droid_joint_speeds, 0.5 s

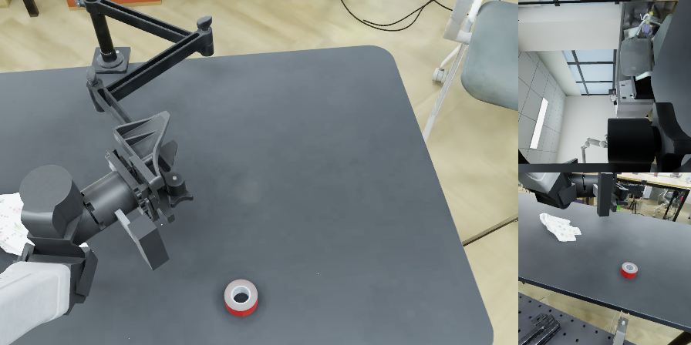R joints -5 111 58 56 46 89, 522 -137 231, 62 -78 4, 4 -2 -100, 63. Camera 55 -266 804, 57 0 -82, -1 -100 0

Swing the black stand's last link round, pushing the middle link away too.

[0.01, 0.01, -0.01, 0.00, 0.02, 0.00, 1.00]
